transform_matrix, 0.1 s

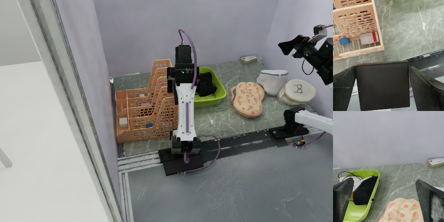R 195 -274 414, 98 10 19, 15 -96 -23, 90. L 79 276 329, 71 -22 -67, -27 -96 3, 76. Camera -667 522 923, 72 -17 -67, -23 -97 -1
right matrix: -0.159 0.147 0.976 0.195 -0.249 -0.963 0.105 -0.274 0.955 -0.227 0.190 0.414; gripper: 0.090
left matrix: 0.649 -0.270 0.711 0.079 -0.157 -0.962 -0.222 0.276 0.744 0.032 -0.667 0.329; gripper: 0.076

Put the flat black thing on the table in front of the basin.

right matrix: -0.160 0.148 0.976 0.194 -0.249 -0.963 0.105 -0.274 0.955 -0.226 0.191 0.414
left matrix: 0.783 -0.310 0.540 0.073 -0.087 -0.913 -0.398 0.231 0.616 0.265 -0.742 0.295; gripper: 0.036
